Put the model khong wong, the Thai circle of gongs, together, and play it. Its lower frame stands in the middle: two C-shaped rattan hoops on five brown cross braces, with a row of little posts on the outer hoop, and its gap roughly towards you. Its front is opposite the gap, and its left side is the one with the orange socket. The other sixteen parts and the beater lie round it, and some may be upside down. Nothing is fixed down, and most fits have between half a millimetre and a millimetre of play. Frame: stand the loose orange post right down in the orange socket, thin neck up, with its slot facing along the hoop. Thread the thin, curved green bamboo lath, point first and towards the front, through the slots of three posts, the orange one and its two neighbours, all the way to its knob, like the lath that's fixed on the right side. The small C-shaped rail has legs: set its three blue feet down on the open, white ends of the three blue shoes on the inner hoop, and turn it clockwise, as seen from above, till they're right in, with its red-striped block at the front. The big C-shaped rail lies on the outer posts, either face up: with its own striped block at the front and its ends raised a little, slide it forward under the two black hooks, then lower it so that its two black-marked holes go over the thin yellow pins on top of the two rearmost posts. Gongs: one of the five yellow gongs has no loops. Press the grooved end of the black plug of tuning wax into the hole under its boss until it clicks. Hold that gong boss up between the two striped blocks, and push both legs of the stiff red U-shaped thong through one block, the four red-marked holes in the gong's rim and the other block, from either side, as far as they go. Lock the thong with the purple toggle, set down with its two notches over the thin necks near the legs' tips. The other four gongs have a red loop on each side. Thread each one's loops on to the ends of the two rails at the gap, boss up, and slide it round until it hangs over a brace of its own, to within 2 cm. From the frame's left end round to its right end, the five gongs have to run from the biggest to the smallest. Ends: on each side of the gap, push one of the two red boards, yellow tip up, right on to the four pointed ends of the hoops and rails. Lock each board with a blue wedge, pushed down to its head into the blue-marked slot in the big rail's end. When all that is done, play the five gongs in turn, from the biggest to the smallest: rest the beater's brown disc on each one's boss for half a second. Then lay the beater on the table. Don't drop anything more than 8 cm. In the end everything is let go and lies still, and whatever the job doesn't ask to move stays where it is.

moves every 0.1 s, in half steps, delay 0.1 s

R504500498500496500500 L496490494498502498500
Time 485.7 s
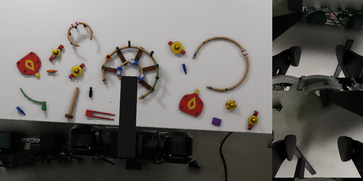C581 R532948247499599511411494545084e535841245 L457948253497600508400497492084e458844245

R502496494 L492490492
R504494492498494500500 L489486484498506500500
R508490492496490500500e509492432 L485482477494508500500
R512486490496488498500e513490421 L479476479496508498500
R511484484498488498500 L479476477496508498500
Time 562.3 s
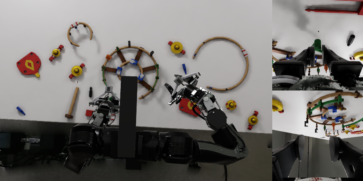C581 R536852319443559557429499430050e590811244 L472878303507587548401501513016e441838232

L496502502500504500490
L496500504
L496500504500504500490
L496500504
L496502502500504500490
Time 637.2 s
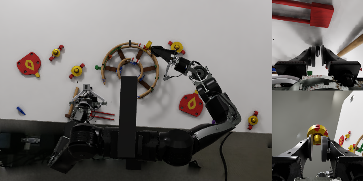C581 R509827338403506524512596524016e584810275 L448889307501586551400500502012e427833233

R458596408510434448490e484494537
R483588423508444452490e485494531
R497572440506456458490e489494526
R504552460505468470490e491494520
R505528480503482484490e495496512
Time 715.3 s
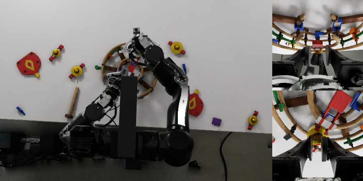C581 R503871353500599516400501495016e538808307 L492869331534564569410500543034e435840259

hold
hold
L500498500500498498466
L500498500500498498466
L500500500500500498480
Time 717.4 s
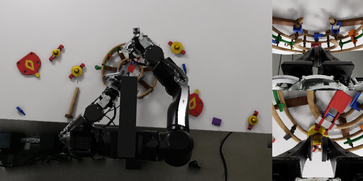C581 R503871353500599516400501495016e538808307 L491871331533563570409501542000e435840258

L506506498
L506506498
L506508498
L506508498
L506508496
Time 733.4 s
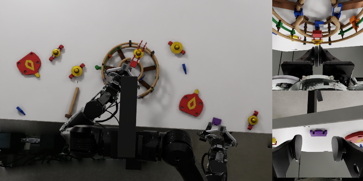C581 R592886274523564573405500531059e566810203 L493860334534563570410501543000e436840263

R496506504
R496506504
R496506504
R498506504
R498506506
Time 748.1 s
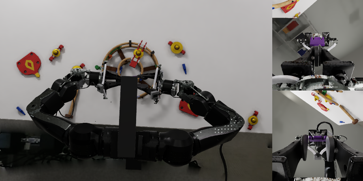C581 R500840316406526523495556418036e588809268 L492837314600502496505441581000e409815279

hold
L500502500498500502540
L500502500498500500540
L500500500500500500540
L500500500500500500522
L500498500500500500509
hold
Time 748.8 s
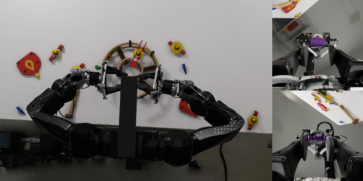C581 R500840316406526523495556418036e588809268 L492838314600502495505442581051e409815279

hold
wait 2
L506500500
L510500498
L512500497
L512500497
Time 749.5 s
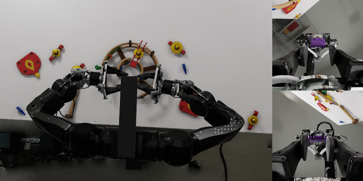C581 R500840316406526523495556418036e588809268 L493838314600503496505442581051e409815279

L512500497
L512500497
L510500498
L510500498
L508500498
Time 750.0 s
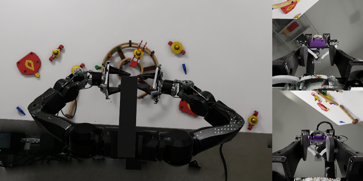C581 R500840316406526523495556418036e588809268 L495838314600503496505441581051e410816280

L508500498
L508500498
L508500498
L508500498
L508500498
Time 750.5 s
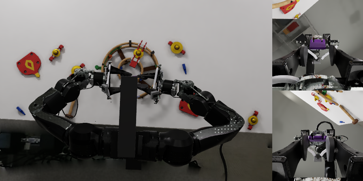C581 R500840316406526523495556418036e588809268 L496838314600503496505441581051e411816280

L508500498
L508500498
L506502498
L506502498
L508502498
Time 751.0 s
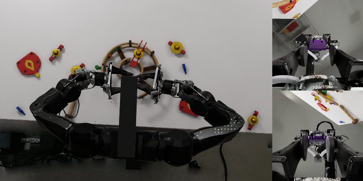C581 R500840316406526523495556418036e588809268 L497838314600502496505441581051e412817281

L506502498
L504500498
hold
L502502498500502498460
L502502498500502498460
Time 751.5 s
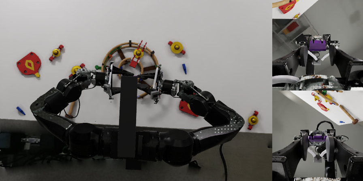C581 R500840316406526523495556418036e588809268 L498837314600502496505441581038e412817281

L502500498500500500461
L502500496498500500463
L500502498500500500463
L500502498500500500463
hold
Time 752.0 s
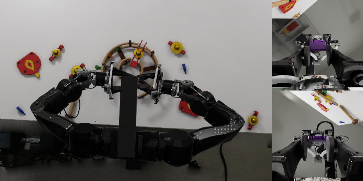C581 R500840315406526523495556417036e588809268 L498838314600502496505441581037e412817281

hold
hold
hold
R500500500500500500516
R500500500500500500516
R500500500500500500514
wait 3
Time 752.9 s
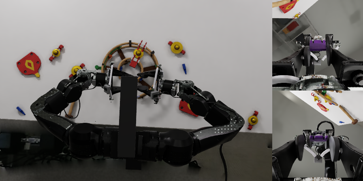C581 R500840315406526523495556417051e589808268 L498838313600502496505442581037e412818281

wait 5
R516496497e510490492
R542488490e525472477
R554488490e529464471
R538494496e519474481
R514500497
hold
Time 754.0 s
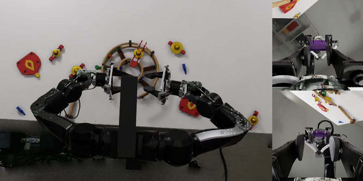C581 R508838314406527524496557418051e592804265 L498838313600502496505442581037e412818281

hold
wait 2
R502500504500504500500e500500496
R511502516500512500500e502500494
R525504533496524498500e504500490
R542506552492534496500e505498486
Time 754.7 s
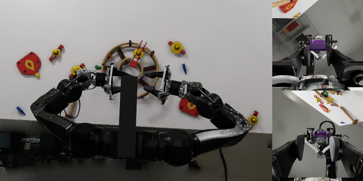C581 R509838317408526530489556418051e592804264 L498838313600502496505442581037e412818281

R559508564488544497500e505498482
R577514569484552497500e507496480
R595520568480560493500e507494476
R611526561476564491500e509492474
R622530549472566493500e509492474
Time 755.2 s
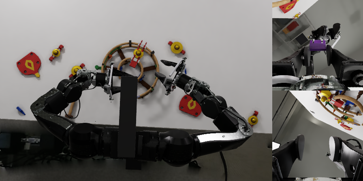C581 R527840334431536563454546424051e593803259 L498838313600502496505442581037e412818281

R631536533466566495500e509490472
R635540514462566496500e509490472
R630540495458564498500e507490474
R619540477456560500500e507488474
R606538462454554502500e507488476
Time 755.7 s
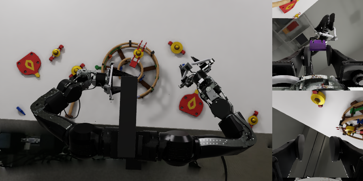C581 R558849337472561574418525448051e595801254 L498838313600502496505442581037e412818281

R592534450454548504500e507486478
R578526445456542506500e505486480
R560520443460536506500e505488482
R546514446466530505500e505488484
R532510453472524507500e503490486
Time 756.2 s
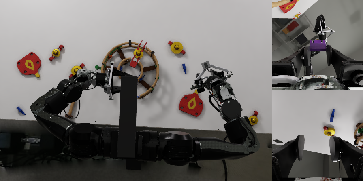C581 R574855325490584554404505473051e596798250 L498838313600502496505442581037e412818281

R524506463478518505500e504492490
R515504477488510503500e502494494
R508502492496504502500e502496496
R506502496
R506500498
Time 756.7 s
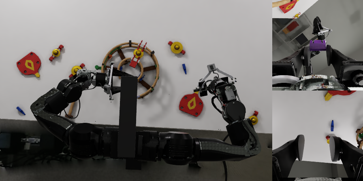C581 R577856320491588546402500481051e597797248 L498838313600502496505442581037e412818281

R504500498
R504500498
hold
hold
hold
hold
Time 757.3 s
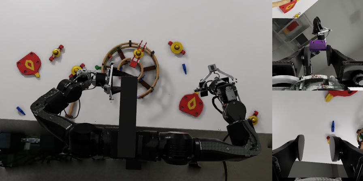C581 R577856319491589546402500481051e597797248 L498838314600502496505442581037e413818281

hold
L500500506e502500502
L505502518500494500490e506502506
L512504538500486502490e510504512
L517506559500478504490e517508517
L519508575500472504490e523510521
L522508589498466504490e529510527
L522510603496462504490e533510533
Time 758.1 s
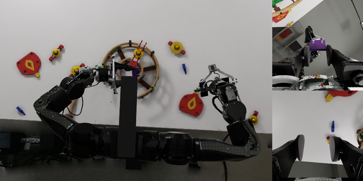C581 R577856319491589546402500481051e597797248 L501840328599506516491443581037e416819284

L521510613494458504490e540510536
L519514617490454506490e544510538
L517516617486452509490e548508540
L513518616482452509490e552504542
L509522612476450509490e556500544
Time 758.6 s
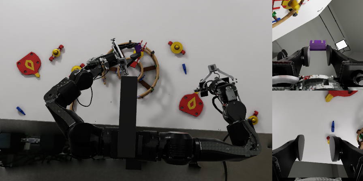C581 R577856319491589546402500481051e597797248 L504845356583517553461450577037e426821293

L504524604472450509490e558498544
L504526590468452509490e560494544
L505530576464454510490e562490541
L507532560462456510490e564486541
L510532542458460510490e564484537
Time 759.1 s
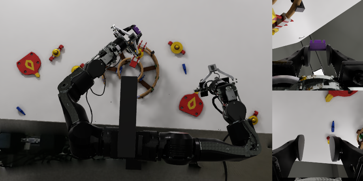C581 R577856319491589546402500481051e597797248 L502855377552544573433467567037e439820302

L513530521456464510490e563482533
L516526507454466508490e561480531
L520524493454470506490e559478528
L523518483456474506490e555476524
L525514475458478506490e551476522
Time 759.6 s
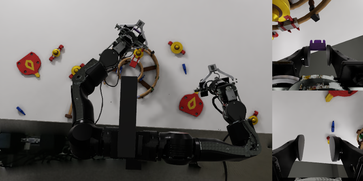C581 R577856319491589546402500481051e597797248 L503863377527576559417487554037e452816309

L527508469460482506490e547478518
L525504465464484506490e543480514
L525500467470488503490e534482511
L521496471476492503490e528484509
L515496479482494503490e520488505
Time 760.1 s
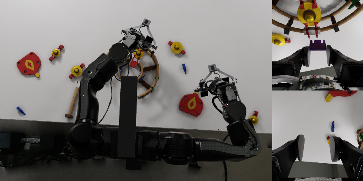C581 R577856319491589546402500481051e597797248 L508865368518592536411499546037e461812312

L509498488490496500490e514492503
L504498496e506496502
hold
hold
hold
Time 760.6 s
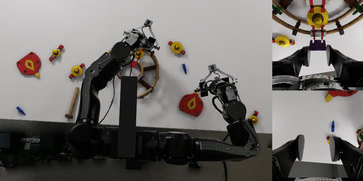C581 R577856319491589546402500481051e597797248 L509865367517593532410501544037e463810312

hold
L498502502
L500504500
L500506500
L502506498
L502506500500500502490
L502508500
L504508498
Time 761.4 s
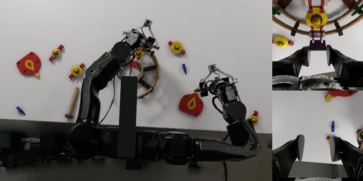C581 R577856319491589546402500481051e597797248 L509866367516593532410500543037e464810312

L504506498
L502504500
L502504500
hold
hold
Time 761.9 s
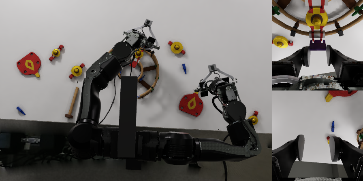C581 R577856319491589546402500481051e597797248 L509866367515593532410500543037e464810312

hold
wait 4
L500504498
L500508496
L500510496
L498508496
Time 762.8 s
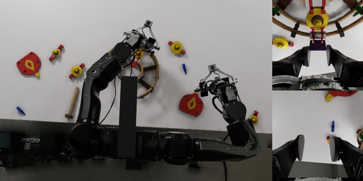C581 R577856319491589546402500481051e597797248 L510868366516593532410500544037e464811312

L496506496
L494504494
L492504492
L492506496
L492510496
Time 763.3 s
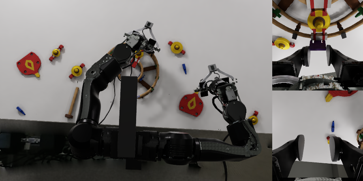C581 R577856319491589546402500481051e597797248 L510868366517593533411500545037e464812311

L496510496
L496510496
L496510494
L498510494
L498510494
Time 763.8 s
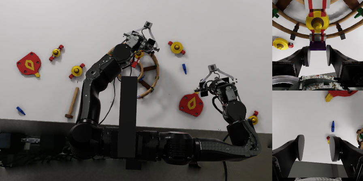C581 R577856319491589546402500481051e597797248 L509869366516593534410500544037e464812311

L498510496
L498510496
L498510496
L500510498
L500508498
